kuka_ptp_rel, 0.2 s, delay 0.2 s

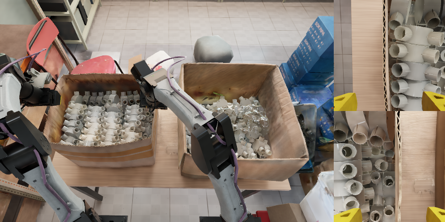R joints 35 130 119 -62 9 35, 433 45 331, 34 6 -94, -2 -100 -7, 51. L joints 32 125 116 -66 11 28, 428 458 349, 33 -3 -94, 3 -100 4, 52. Camera -15 -10 993, 53 0 -85, 1 -100 0

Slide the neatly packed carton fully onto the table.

R: PTP_REL {A1 0.93, A2 -1.30, A3 7.21, A4 -8.35, A5 0.94, A6 1.00}
R: GRIP(52.1)
L: PTP_REL {A1 1.09, A2 -1.34, A3 7.05, A4 -8.33, A5 0.73, A6 1.16}
L: GRIP(52.0)
